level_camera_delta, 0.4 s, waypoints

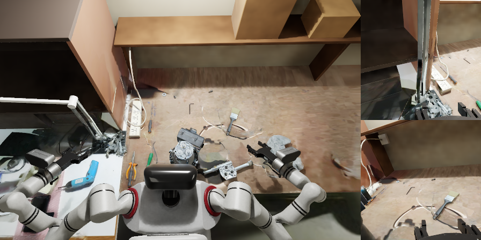R 360 999 375, -42 50 76, 91 22 36, 63. L -464 937 328, 29 60 75, 94 -1 -35, 63. Camera 1204, -1 89 46, 100 1 0

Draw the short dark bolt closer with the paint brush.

R483592542451519489500
